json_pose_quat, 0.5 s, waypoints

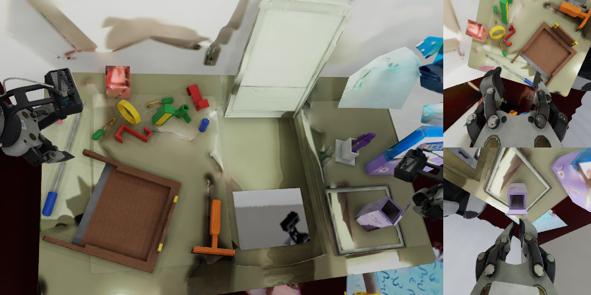R 282 -436 178, 0 0 -100, 64 -77 0, 9. L 434 292 196, 20 -54 -82, -94 -35 -1, 61. Camera 157 193 866, 35 -26 -90, -10 -97 24
{"right": {"position": [0.282, -0.436, 0.178], "rotation": [0.000, 0.940, 0.342, 0.001], "gripper": 0.009}, "left": {"position": [0.434, 0.292, 0.196], "rotation": [0.169, 0.782, -0.546, 0.248], "gripper": 0.061}}

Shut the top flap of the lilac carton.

{"right": {"position": [0.295, -0.425, 0.149], "rotation": [0.002, 0.940, 0.342, 0.004], "gripper": 0.008}, "left": {"gripper": 0.060}}
